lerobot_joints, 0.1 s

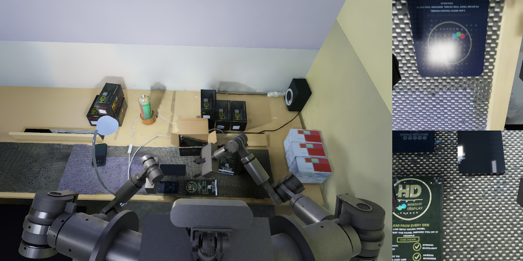R joints 139 -87 -117 -64 43 89 -46, 432 28 112, -1 57 -82, 100 1 0, 85. L joints 63 91 -53 -99 -12 127 33, 349 248 64, 0 0 -100, -100 0 0, 83. Camera -147 34 1313, 57 0 -82, 2 -100 2
{"right_j1.pos": 138.9, "right_j2.pos": -87.3, "right_j3.pos": -117.2, "right_j4.pos": -64.5, "right_j5.pos": 43.5, "right_j6.pos": 89.4, "right_j7.pos": -46.0, "right_grip.pos": 88, "left_j1.pos": 62.8, "left_j2.pos": 91.4, "left_j3.pos": -53.5, "left_j4.pos": -99.0, "left_j5.pos": -12.3, "left_j6.pos": 127.1, "left_j7.pos": 32.8, "left_grip.pos": 87}

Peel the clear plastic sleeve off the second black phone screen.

{"right_j1.pos": 138.5, "right_j2.pos": -87.5, "right_j3.pos": -116.6, "right_j4.pos": -64.9, "right_j5.pos": 43.1, "right_j6.pos": 89.6, "right_j7.pos": -46.3, "right_grip.pos": 86, "left_j1.pos": 62.8, "left_j2.pos": 91.4, "left_j3.pos": -53.5, "left_j4.pos": -99.0, "left_j5.pos": -12.3, "left_j6.pos": 127.1, "left_j7.pos": 32.8, "left_grip.pos": 85}
